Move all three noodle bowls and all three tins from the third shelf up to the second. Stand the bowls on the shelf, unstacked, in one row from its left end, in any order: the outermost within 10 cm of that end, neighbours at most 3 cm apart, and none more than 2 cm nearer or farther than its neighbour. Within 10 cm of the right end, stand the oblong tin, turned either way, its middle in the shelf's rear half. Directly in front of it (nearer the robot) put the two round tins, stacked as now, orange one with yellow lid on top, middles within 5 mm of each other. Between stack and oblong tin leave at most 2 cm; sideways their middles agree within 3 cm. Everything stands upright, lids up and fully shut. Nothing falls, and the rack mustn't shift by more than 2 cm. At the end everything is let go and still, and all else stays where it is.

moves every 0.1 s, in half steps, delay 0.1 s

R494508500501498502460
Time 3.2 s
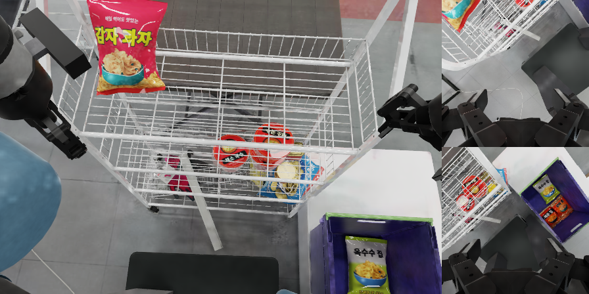C569 R569614290502600501570499428085 L440615298497600499570501429085

R488518503501496502460
R472544505506490498460
R455568507510486492490
R434604512515478483460
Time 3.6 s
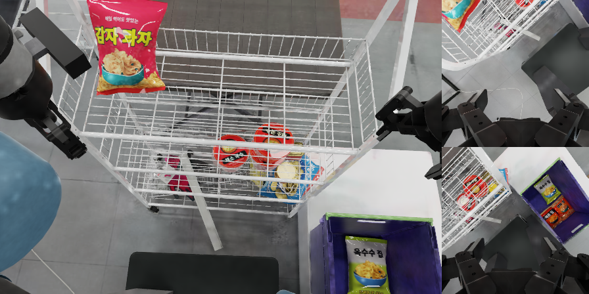C569 R568616290502600502571500430067 L440615298497600499570501429085

R415632513520472475462
R399656517523466467477
R388672517524464462477
R382680517524462458483
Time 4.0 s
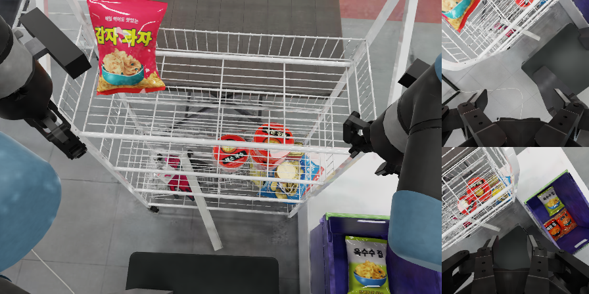C569 R559630292511599510578498437033 L440615298497600499570501429085

R377686515523462456495
R377688515520462453500
R374688514519462451500
R375688512517464450500
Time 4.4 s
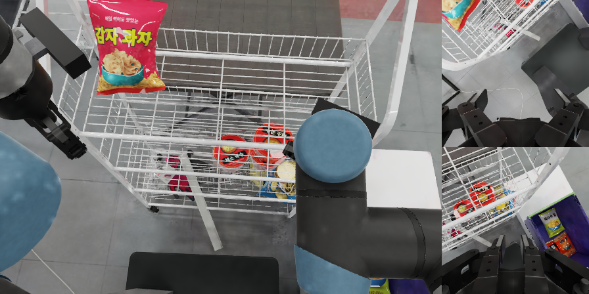C569 R545652296526594522586488450022 L440615298497600499570501429085

R375688512514464449500
R374688510511466446500
R375688512510466444500
R377690511507466443500
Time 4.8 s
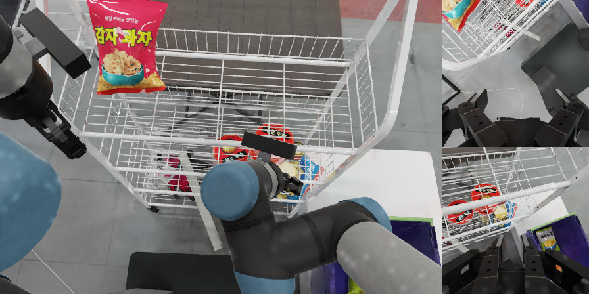C569 R530674298541585533588472462022 L440615298497600499570501429085

R378690513505466442500
R382694513502466441500
R388698515500464442500
R396704516495462439500
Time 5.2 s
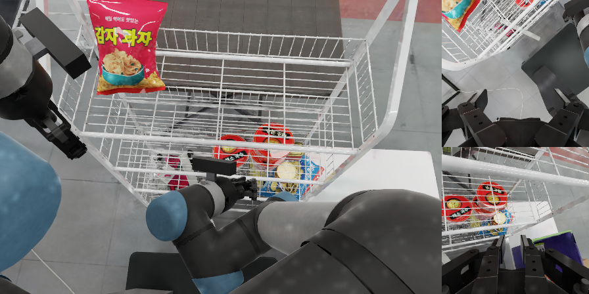C569 R515696301555573541583452473022 L440615298497600499570501429085

R405708517491458439500
R415712515486456439500
R421714512482454440500
R425716511480452439500
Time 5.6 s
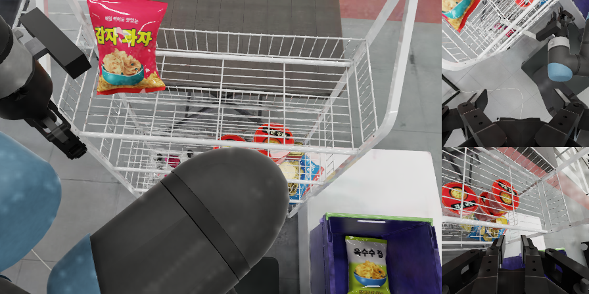C569 R503720304564559549572432488022 L440615298497600499570501429085

R429716511478452440500
R435714520478452440500
R442710528478452440500
R461694548481456447500
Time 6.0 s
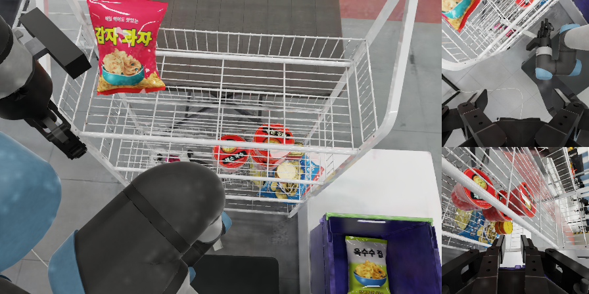C569 R494745306566547558554416507022 L440615298497600499570501429085

R477680565484458455500
R501662592489460463500
R520648615492462471500
R535626624495466476500
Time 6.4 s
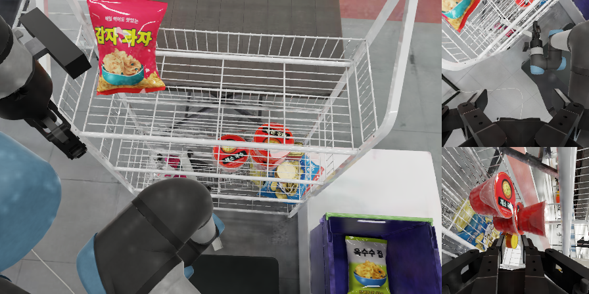C569 R489768314563539567534409521022 L440615298497600499570501429085

R543608623497470482500
R545586607498474486500
R540570589497478488500
R533552565499484492500
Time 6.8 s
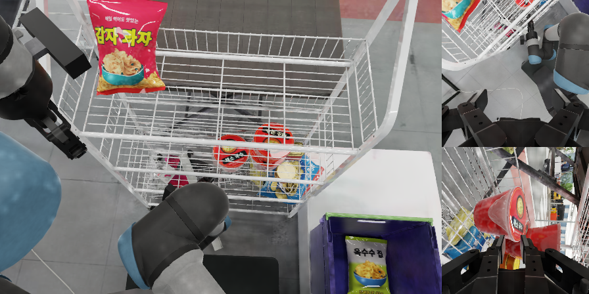C569 R493781329557536574524407526022 L440615298497600499570501429085

R525538546500488494500
R518524527499494496500
R510516515
R507510506
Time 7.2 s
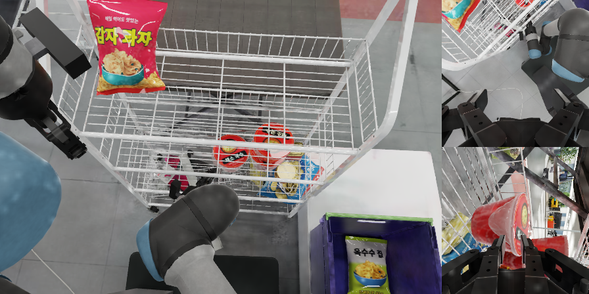C569 R495786336553534577520406528022 L440615298497600499570501429085

R505506502
R506506500
R506506498
R506506498
R504504499
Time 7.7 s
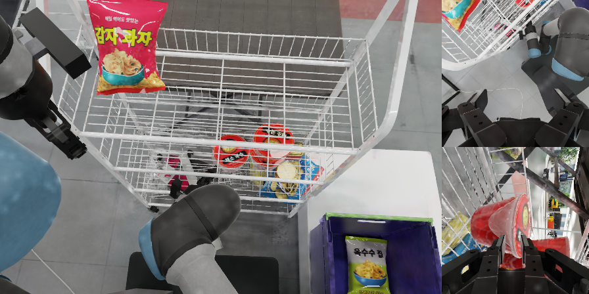C569 R496786337553534577520406528022 L440615298497600499570501429085

hold
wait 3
R502502506
R507504512
R516508524
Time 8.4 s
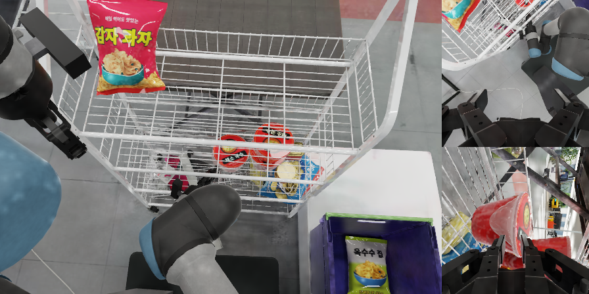C569 R496787337553535577520406529022 L440615298497600499570501429085

R524512533
R524512533
R522512532
R518510527
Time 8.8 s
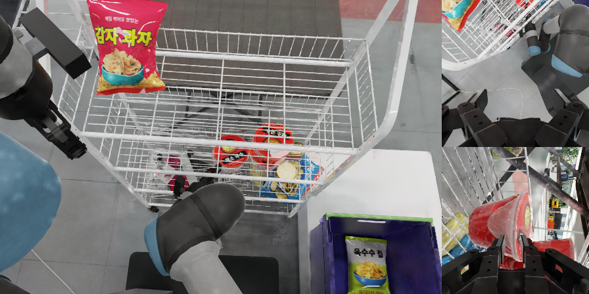C569 R499788340553535577519406529022 L440615298497600499570501429085

R515508522
R510506515
R506502509
R504500505
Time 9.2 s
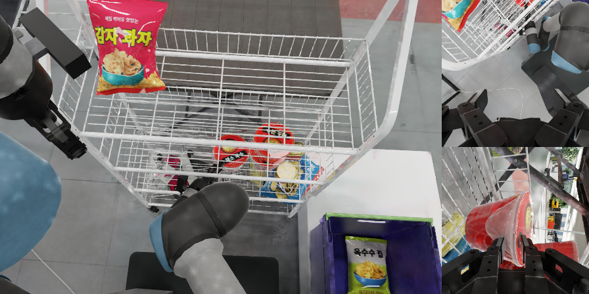C569 R501789343553535577519406529022 L440615298497600499570501429085

hold
hold
hold
hold
hold
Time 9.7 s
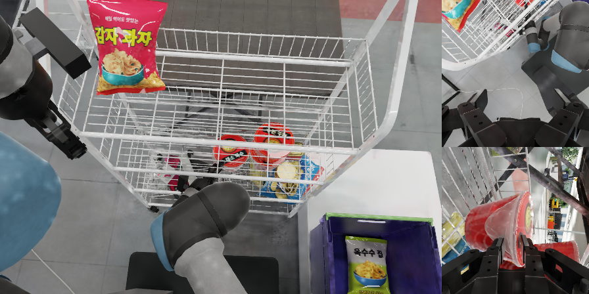C569 R501789343553535577520406529022 L440615298497600499570501429085

hold
R498498501502500499478
R498496501502498499478
R498494501502498499478
R500494500
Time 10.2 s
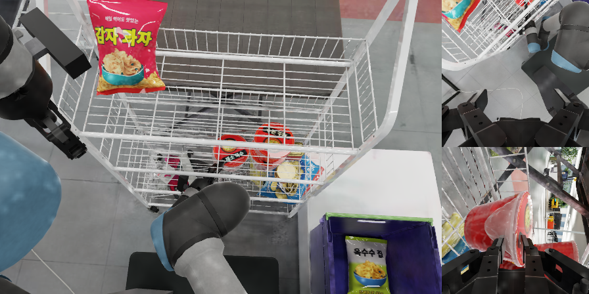C569 R501789343553534577520406528018 L440615298497600499570501429085

R499490498502500499487
R499482498501500497495
R494474496505500496494
R491468493508500493495
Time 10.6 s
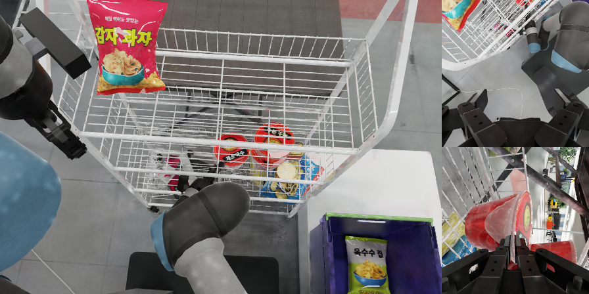C569 R501788343553533578519406527005 L440615298497600499570501429085

R488468492510500494495
R488470492510500494495
R489478494507500495496
R491486495
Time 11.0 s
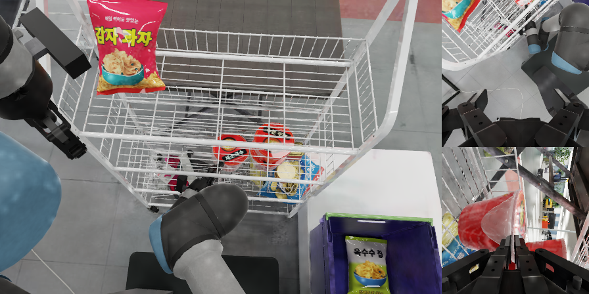C569 R501785342554529579517404524004 L440615298497600499570501429085

R494492496
R494496496
R497498497
R497498497
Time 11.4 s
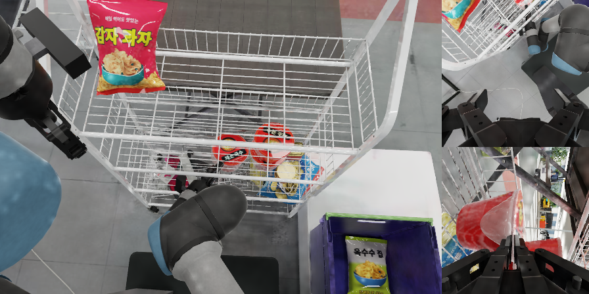C569 R500784342555528579516404523004 L440615298497600499570501429085

hold
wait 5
R495494493502502499497
R491488484502504499497
R481476458502512499497
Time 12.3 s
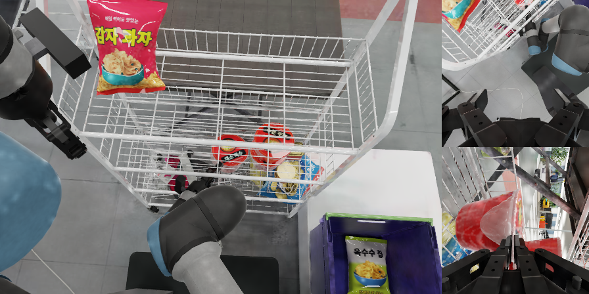C569 R500784341555528579515404523003 L440615298497600499570501429085

R472466436502518499497
R467458418502524499497
R463454409502528499497
R465454408502530499497
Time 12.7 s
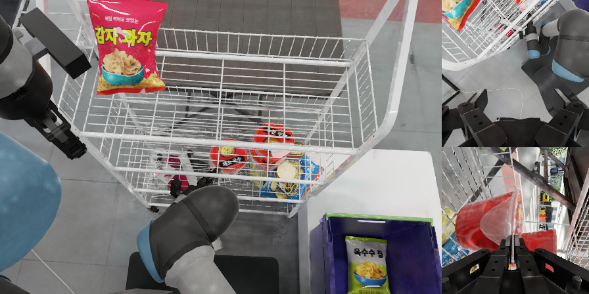C569 R497781334560527575517404522003 L440615298497600499570501429085

R467454412502530499497
R472456414504530499497
R476456419503530497497
R480454418505530496497
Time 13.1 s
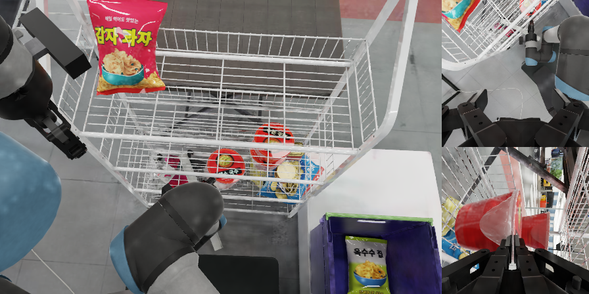C569 R493776324569527567520404519003 L440615298497600499570501429085

R482452417505530496497
R484446412504532494497
R485438405504532494497
R492420393504536494497
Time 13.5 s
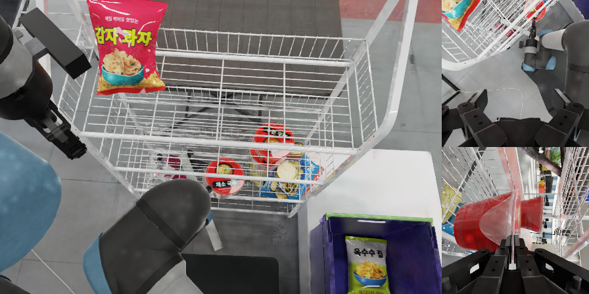C569 R490772314577526558520403516003 L440615298497600499570501429085

R494406384504538494497
R490386374504536494497
R485370368504534494497
R460362380504522494497
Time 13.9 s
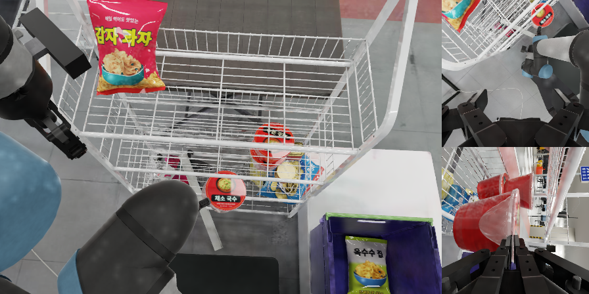C569 R489762301585523547520403511003 L440615298497600499570501429085

R436360394503512497497
R409354425503500497497
R388350448501490497497
R377338483501484497497
